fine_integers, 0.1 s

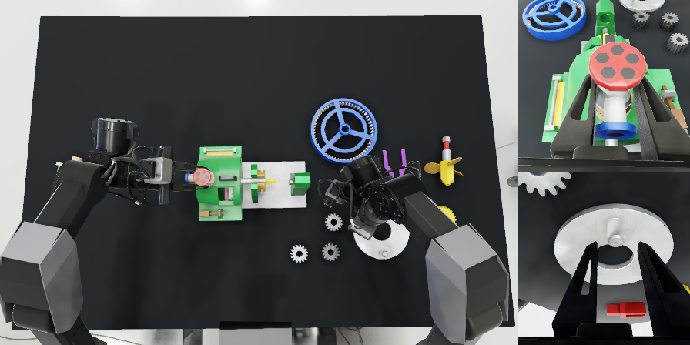R 331 -245 51, -10 -15 -98, 84 -55 0, 30. L 407 116 180, -2 -94 -34, -100 3 -3, 26. Camera 325 3 853, 14 0 -99, 0 -100 0
33150,-24538,5145,26810,14503,-2373,2955,40670,11584,18024,14205,-15012,10335,2553

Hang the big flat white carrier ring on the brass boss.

33139,-24547,5128,26836,14479,-2383,2948,40913,11584,17911,13992,-14906,9985,0
